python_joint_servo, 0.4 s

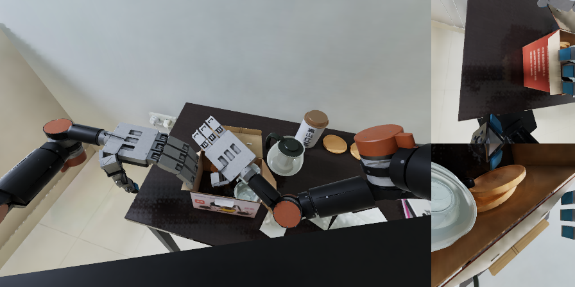R joints -45 95 -20 -64 115 -63 -81, 519 -70 81, 40 -22 -89, -91 -5 -40, 130, tips -102 -37 149, -156 -190 134, -126 -207 132, -100 -228 128. L joints -137 -83 -56 38 -113 -92 -78, 439 140 133, -2 -1 -100, 21 -98 1, 134, tips -103 40 146, -151 196 132, -123 215 130, -88 224 132. Torso joints 505. Base. Head -8 52. Camera 129 -9 682, 61 -8 -79, -13 -99 0
right.servo_j([-0.783, 1.650, -0.346, -1.118, 2.007, -1.093, -1.408])
right.gripper.move(0.130)
right.move_thumb(-0.102, -0.037, 0.149)
right.move_index(-0.156, -0.190, 0.134)
right.move_middle(-0.126, -0.207, 0.132)
right.move_ring(-0.100, -0.228, 0.128)
left.servo_j([-2.386, -1.457, -0.972, 0.668, -1.979, -1.607, -1.355])
left.gripper.move(0.134)
left.move_thumb(-0.103, 0.040, 0.146)
left.move_index(-0.151, 0.196, 0.132)
left.move_middle(-0.123, 0.215, 0.130)
left.move_ring(-0.088, 0.224, 0.132)
torso.move(0.505)
base.move(0.000, 0.000, 0.000)
head.move(-0.139, 0.905)

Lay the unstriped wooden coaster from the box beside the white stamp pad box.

right.servo_j([-0.782, 1.650, -0.347, -1.109, 2.004, -1.088, -1.397])
right.move_thumb(-0.101, -0.037, 0.149)
right.move_ring(-0.099, -0.228, 0.128)
left.gripper.move(0.135)
left.move_middle(-0.122, 0.214, 0.131)
left.move_ring(-0.088, 0.223, 0.132)
head.move(-0.137, 0.904)
